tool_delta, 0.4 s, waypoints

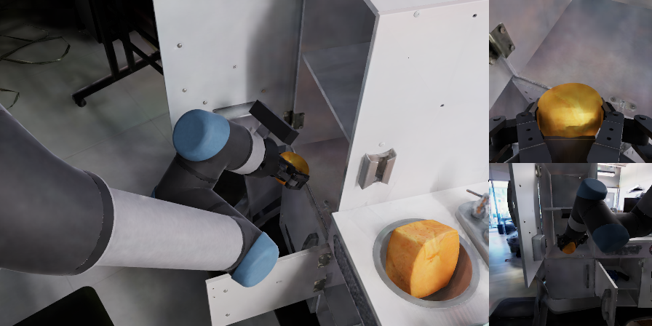R 88 741 667, 55 72 42, 60 1 -80, 53. Camera 807, 0 74 68, 100 0 0

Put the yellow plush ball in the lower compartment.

R555507564503515497460
